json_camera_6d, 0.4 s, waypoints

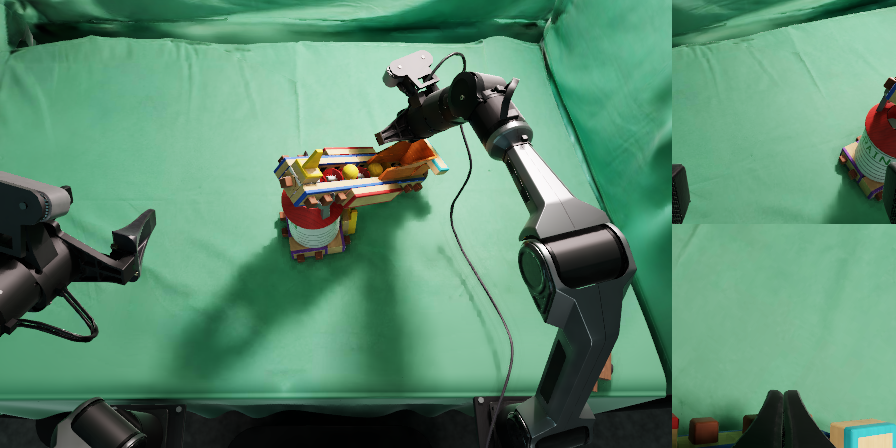R 105 -163 862, -38 4 92, 83 -43 36, 0. L -244 -15 525, 23 -55 80, 96 26 -10, 90. Camera 851, 1 -38 -92
{"right": {"position": [0.105, -0.163, 0.862], "rotation": [-0.411, -0.901, -0.135, 0.827, -0.431, 0.361], "gripper": 0.000}, "left": {"position": [-0.244, -0.015, 0.525], "rotation": [0.158, -0.794, -0.587, 0.960, 0.264, -0.098], "gripper": 0.090}}

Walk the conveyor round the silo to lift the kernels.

{"right": {"position": [0.150, -0.105, 0.837], "rotation": [-0.276, -0.961, 0.031, 0.911, -0.251, 0.328], "gripper": 0.000}, "left": {"position": [-0.244, -0.014, 0.526], "rotation": [0.158, -0.794, -0.586, 0.960, 0.263, -0.097], "gripper": 0.090}}
